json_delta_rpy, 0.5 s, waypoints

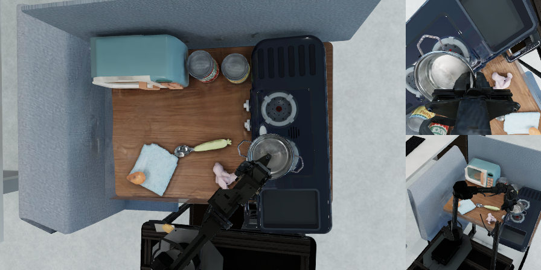R 266 -188 108, 3 -4 -100, -86 50 -4, 9. Camera 365 -228 892, -3 21 -98, 6 -97 -22

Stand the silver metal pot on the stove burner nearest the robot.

{"arm": {"position": {"x": 1.4, "y": -14.5, "z": -18.5}, "rotation": {"roll": -0.6, "pitch": -1.6, "yaw": -2.0}, "grip": 0.00}}
